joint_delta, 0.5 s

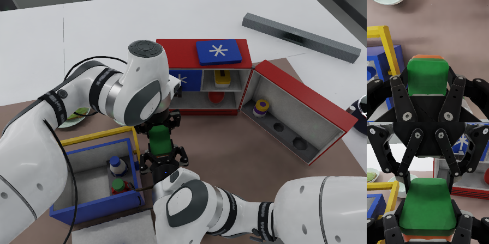R joints 29 4 24 -132 -103 124 135, 493 -6 175, 95 -3 -30, -3 -100 0, 67. L joints -28 23 -18 -85 8 107 -42, 532 -8 178, 1 0 -100, -3 -100 0, 67. Camera 135 9 834, 54 -13 -83, -23 -97 0

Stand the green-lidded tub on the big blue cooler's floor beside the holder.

R498496502502510505491520 L499498503498496498503459
